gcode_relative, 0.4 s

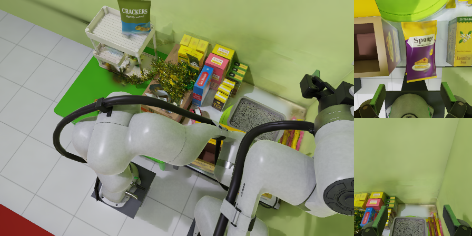R 370 -290 741, 91 0 -42, 0 -100 0, 91. L 197 -260 184, 19 0 -98, 3 -100 1, 91. Camera -68 -78 1239, 35 17 -92, 43 -90 0

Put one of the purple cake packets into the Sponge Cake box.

T2 G91 G1 X-1.6 Y-5.8 Z-3.6 A0.0 B-0.5 C0.0 S90.8
